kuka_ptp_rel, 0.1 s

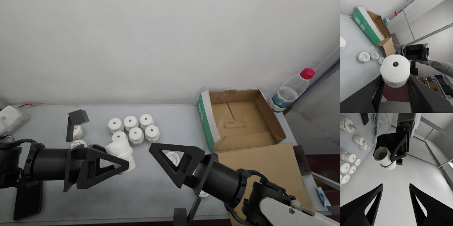R joints 9 -60 29 123 70 12 -22, 403 -94 264, 46 88 8, -33 9 94, 62. L joints 12 48 -44 -117 93 38 12, 392 -18 217, 6 -97 -23, -48 -23 85, 48. Camera 291 -103 565, 54 -4 -84, -3 -100 3

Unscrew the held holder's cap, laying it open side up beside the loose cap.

R: PTP_REL {A1 -2.10, A2 0.12, A3 1.20, A4 -0.16, A5 3.28, A6 1.31, A7 0.93}
R: GRIP(63.2)
L: PTP_REL {A1 -0.10, A2 0.00, A3 -0.03, A4 -0.08, A5 -0.09, A6 -0.11, A7 -0.01}
L: GRIP(3.9)
